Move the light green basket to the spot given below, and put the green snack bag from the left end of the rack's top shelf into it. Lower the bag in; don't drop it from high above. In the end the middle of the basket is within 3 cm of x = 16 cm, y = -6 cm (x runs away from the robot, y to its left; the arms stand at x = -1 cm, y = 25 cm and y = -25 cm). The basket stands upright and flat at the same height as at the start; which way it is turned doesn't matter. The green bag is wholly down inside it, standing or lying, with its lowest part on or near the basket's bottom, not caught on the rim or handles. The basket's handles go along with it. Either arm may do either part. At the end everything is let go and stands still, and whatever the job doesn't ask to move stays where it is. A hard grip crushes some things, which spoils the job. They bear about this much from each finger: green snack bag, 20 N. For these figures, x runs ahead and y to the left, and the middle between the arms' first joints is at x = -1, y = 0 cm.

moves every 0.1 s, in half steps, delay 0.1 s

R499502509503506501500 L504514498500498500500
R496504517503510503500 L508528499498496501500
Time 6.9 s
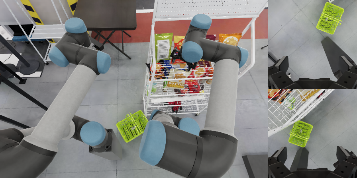C561 R567668379499600501580502440085 L443669373499600500579501438085

R493510535509522505500 L516558498496490500500
R490514549511530506500 L524586495494484500500
R486520571516542508500 L536626492489478500500
R483526585520552511500 L546658490487472501500
R480530603523562514500 L553688487486466502500
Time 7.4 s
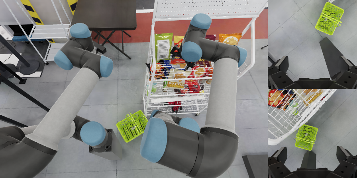C561 R566669385497600507572507430085 L446678373499600498582500443085

R476534616526570515500 L560710484484462502500
R474538625528576516500 L562722483484460502500
R472540632529578518500 L564730482481458501500
R472542637529576518500 L565732480481458501500
R472544641529572518500 L565732480481458501500
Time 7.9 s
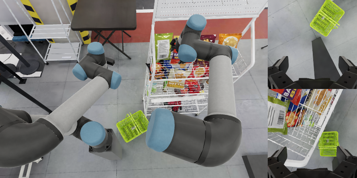C561 R563673403495597523541523412085 L455708372500600491592496460085

R472546641527560517500 L564734478481458501477
R472550643526550515500 L564732478481458501477
R473550634522532512500 L564734476481458501477
R475550629518520508500 L564732476482458503490
R478544615515508505500 L562732477482458503491
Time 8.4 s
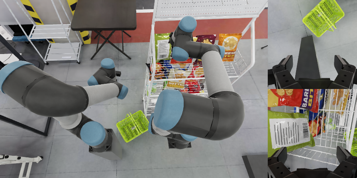C561 R560679425497592538511538408085 L466743371503598482598494482066

R481540605512500504500 L562732477482458503500
R483534589510498503500 L562732477481458501500
R484530578507496501500 L562732477481458501500
R486526562505496502500 L564732478481458501500
R490520549 L564732478483458501500
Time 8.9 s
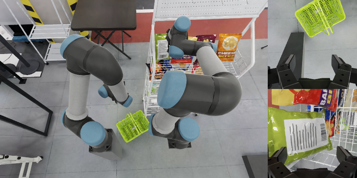C561 R558685440496590544509544411085 L476778368507596474600494505062

R491514532 L565734480484458502500
R493510520 L565734480484458502500
R496506510 L563734480482458503500
R495504504 L563734479481458501500
R496504502 L559734480483460501500
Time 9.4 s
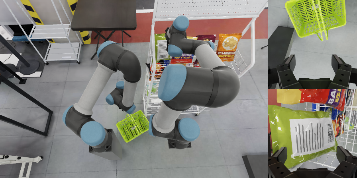C561 R557686445495589545510545411085 L486813367513594468596496527062

R496504502 L557734481483462501500
R496504500 L549726482486468502500
R497502499 L541720485487474501500
L529700486492482501500
L520684490494488500500
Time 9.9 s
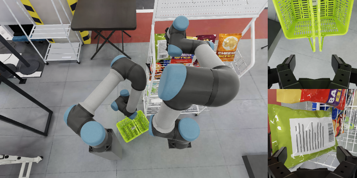C561 R556687445495589545510545411085 L495847365519591464590499544062

L511656491496494502500
L507634491
L503606492
L501582493
L500554494
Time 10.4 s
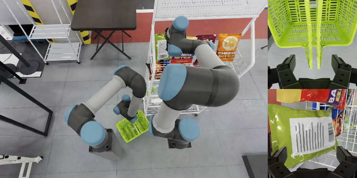C561 R556687445495589545510545411085 L497870365520591463588500548062

L497534493
L497518493
L497510493
L497506493
L495504493
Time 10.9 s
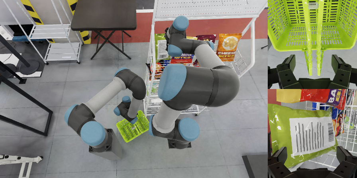C561 R556687445495589545510545411085 L498875365520591463588500548062

L496502495
L497500497
L499500498
hold
hold
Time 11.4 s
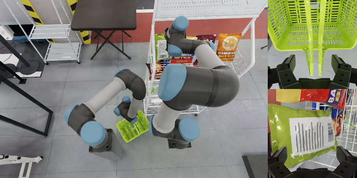C561 R556687445495589545510545411085 L497875364520591463588500548062

R500502511 L504512494
R498504520502502499500 L511526489
R494508539502506499500 L518548480
R491512558504510500500 L524564475
R487522573504510500500 L525574470
R485532584504510500500 L525580470
R485544580500508500500 L521572472502500499460
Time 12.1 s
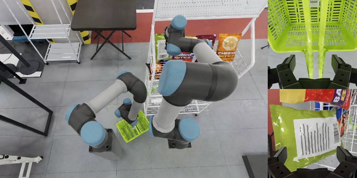C561 R556689450496589546507546411085 L499883360520590462588501548062

R485556573496506500500 L517562478502500499460
R489566552487504499500 L513542484502500499460
R490572534478502498500 L510526492
R496568512473500498500 L505514496502500499460
R498562494469500498500 L504508498502500499466
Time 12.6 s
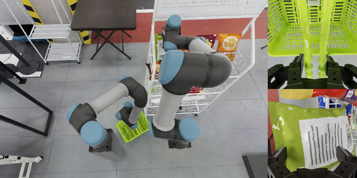C561 R554697459498591542504542409085 L502891357520591463588501548028

R502548478467500498500 L503504501499500498478
R503534466465500499500 L503502503499500498478
R504520457464498497500 L503492503500500500490
R505510450464498497500 L501482502500500500492
R508502445462498498500 L501470502500500500493
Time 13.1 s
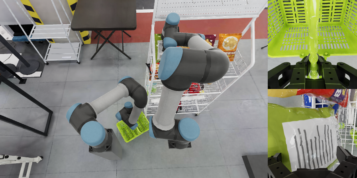C561 R555704456499597526504526403085 L502892357520591463588500548007

R509496442462500498500 L501458502500500500493
R509490442462500498500 L502456504
R511486442462500498500 L502458504
R510486446464500497500 L502468506
R511486448469500498500 L504478505
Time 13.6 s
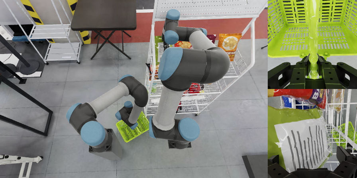C561 R556704447499600506505506400085 L501887356520590462588501548007

R509488458473500498460 L504484505
R508490466478500498460 L504490505
R506492478487500499460 L504492505
R506496489491500499490 L504492505
R505498496496500500465 L504494505
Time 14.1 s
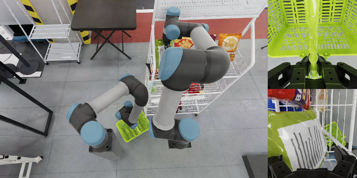C561 R557702440500600493505493400070 L502885357520590462588501548007

R504500500498500501478 L502496504
R503500503500500500492
R502500504
R502500504
R502500504
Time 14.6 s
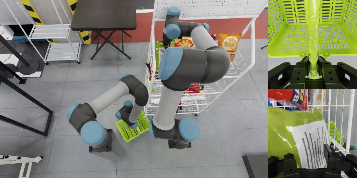C561 R557702440500600491505491401042 L502884357520591463588500548007

hold
hold
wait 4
R500500500500500500489 L501500487500496500493
R500500500500500500489 L501500476500494500493
R500500500500500500489 L506500452500488500493
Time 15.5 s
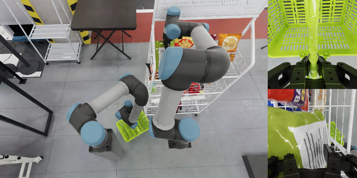C561 R557702440500600492505492400042 L502884357520591463588500548007

L508500430500484500493
R500500500500500500494 L526500405500480500493
L541500388500476500493
L565500389500478500493
L582500395498480501493
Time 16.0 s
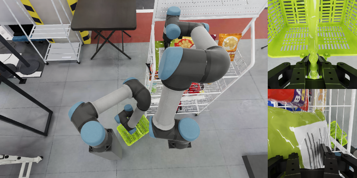C561 R557702440500600492505492400031 L505885347524591465583499555007

R499496498 L591504415498484501493
R499492498 L594510433498488501493
R498484496 L582520453498492501493
R500476496 L571528468
R500472496 L553532481
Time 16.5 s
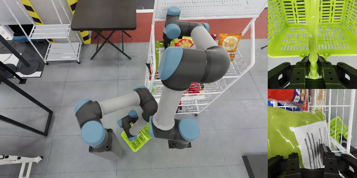C561 R557701440500600491505491401031 L518886335526591467579500562007

R500468496 L536534487
R501470497 L521532493
R499472498 L511532495
R499478498 L505524496
R500484500 L501516497
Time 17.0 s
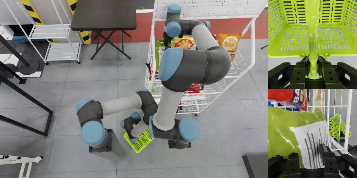C561 R557698439500600491505491401031 L524890333527590467578500562007

R500488500 L499510498
R500490500 L499506498
R500490500 L497504497
R500492500 L497504497
R500494500 L497502497
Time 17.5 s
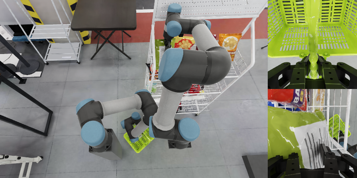C561 R557697439500600491505491401031 L524891333527590467578500562007

L497502497
L497502497
L497502497
L497502499
L497502499
L496502500
L496502500
R500508500 L496502500500500500539
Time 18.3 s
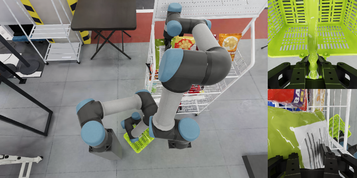C561 R557696439500600492505492400031 L525892333527590467578500562007

R501516502 L496502500500500500539
R499524503 L496502500500500500539
R499532503 L496502500500500500539
R499534503 L493486505500500500527
R499534503 L491470510500500500513
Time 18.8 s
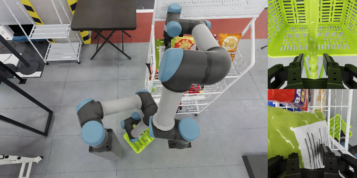C561 R557697440500600492505492400031 L524892333527590467578500562040

R498528501498500501511 L479436524
R499520498498500501511 L471406536
R499516498498500501511 L434380551
R499512498498500501511 L400366563
R498512496498500501506 L360366570
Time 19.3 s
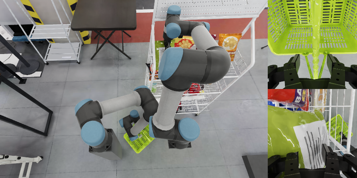C561 R557700440500600492505492400039 L519883337526591467578501562047

R498514496 L331370574
R498512496 L312376573
R498510496 L300380571
R499506498 L296384571
R499504498 L291386571
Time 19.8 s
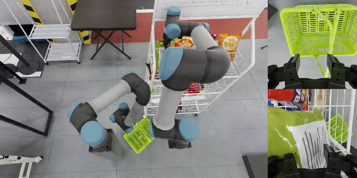C561 R557701440500600492505492400042 L494864348526591467578501562047

L290386569
L289386570
L290388569
L290388569
L303396564
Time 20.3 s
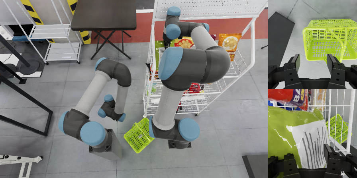C561 R557702440500600491505491400042 L462848359526590467578500562047

L316402558
L341416550
L364426543
L395442534
L419454529
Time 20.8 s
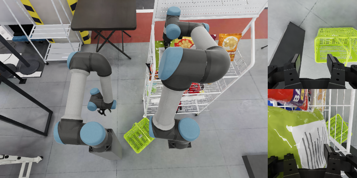C561 R557702440500600491505491400042 L436835367527590466578500562047

L446468522
L467478516
L483486511
L490490508
L497494508
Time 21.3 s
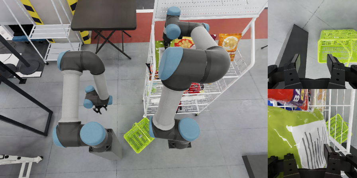C561 R557702440500600491505491400042 L428830369527590466578501562047

L499494507
L499496507
L500496504
hold
hold
